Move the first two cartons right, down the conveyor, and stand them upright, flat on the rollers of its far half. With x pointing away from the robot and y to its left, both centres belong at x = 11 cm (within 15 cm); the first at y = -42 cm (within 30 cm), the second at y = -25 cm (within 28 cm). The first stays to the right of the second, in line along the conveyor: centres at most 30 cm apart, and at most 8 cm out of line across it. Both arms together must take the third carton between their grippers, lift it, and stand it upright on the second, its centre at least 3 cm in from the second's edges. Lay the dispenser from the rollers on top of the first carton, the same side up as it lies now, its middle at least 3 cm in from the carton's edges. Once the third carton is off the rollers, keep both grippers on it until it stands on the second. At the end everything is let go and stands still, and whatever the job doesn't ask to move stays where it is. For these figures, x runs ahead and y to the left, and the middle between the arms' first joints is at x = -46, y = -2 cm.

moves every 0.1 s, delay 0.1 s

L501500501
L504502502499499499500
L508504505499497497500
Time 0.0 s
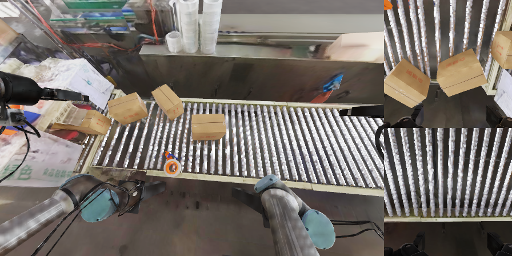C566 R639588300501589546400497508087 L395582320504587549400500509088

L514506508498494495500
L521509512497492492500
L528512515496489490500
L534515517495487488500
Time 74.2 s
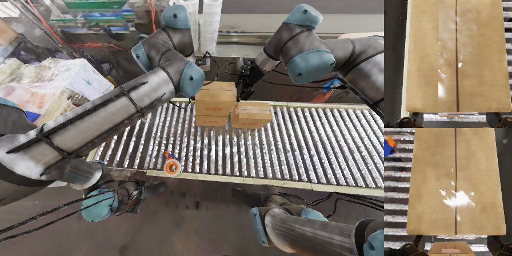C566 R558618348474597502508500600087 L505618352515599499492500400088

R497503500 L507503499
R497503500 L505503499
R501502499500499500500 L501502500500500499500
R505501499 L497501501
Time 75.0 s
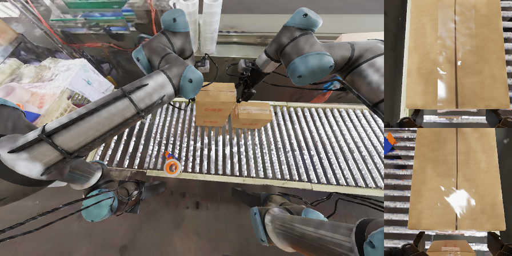C566 R560619348474597501507500600087 L504620352516599498492500400088

R508492482 L488492505
R505493478 L490492505
R504494477 L491492506
R503494476 L492491506
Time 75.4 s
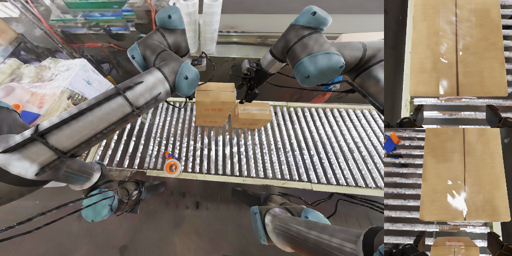C566 R562618344474597501507500600087 L501619353516599498492500400088

R503494475 L492491506
R502494475 L492491506
R502495481 L494493505
R502495481 L494493505
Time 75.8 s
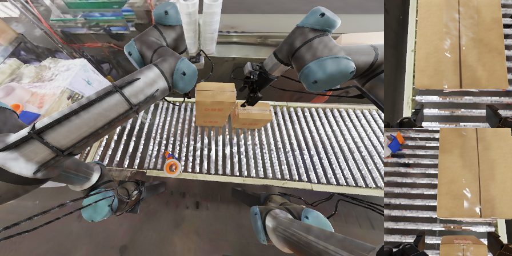C566 R562616339474597501507500600087 L499617354516599498492500400088

R502495480 L494493505
R502495478 L493492505
R502494477 L492492506
R502494476 L492492506
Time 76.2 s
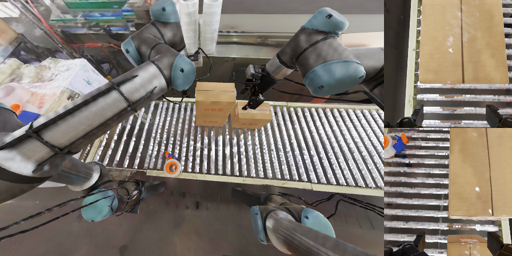C566 R563615333474597501507500600087 L498616355516599498492500400088

R502494476 L492492506
R503494475 L492492506
R503494475 L492492506
R502496481 L494493505
